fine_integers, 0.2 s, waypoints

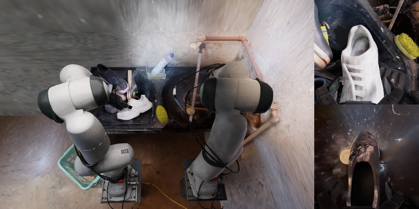R 472 -365 -33, 27 24 -93, 84 -54 11, 89. L 410 202 -8, -8 -77 -64, -67 -43 60, 89. Camera -184 17 1000, 51 0 -86, -2 -100 -1
47246,-36464,-3306,-26330,-14746,-5458,8920,41013,20196,-753,21110,-8608,2971,8920

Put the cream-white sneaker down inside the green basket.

46063,-31806,3135,-26057,-14403,-6449,8920,41469,18726,-2226,21160,-8518,3269,8872
